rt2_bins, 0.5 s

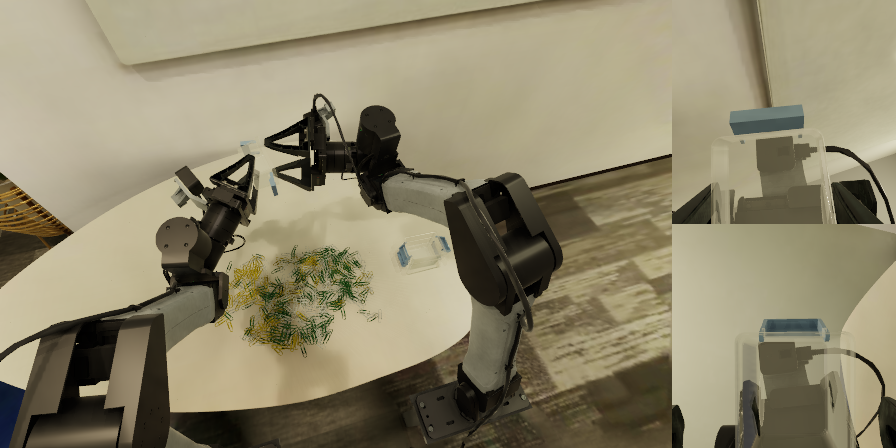R 450 17 260, 22 97 5, 22 0 -98, 97. L 444 67 250, 76 -61 21, -28 -2 96, 54. Camera 12 27 701, 52 -14 -84, -27 -96 0

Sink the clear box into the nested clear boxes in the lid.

0 129 134 128 128 128 128 0 128 128 128 128 128 128 131
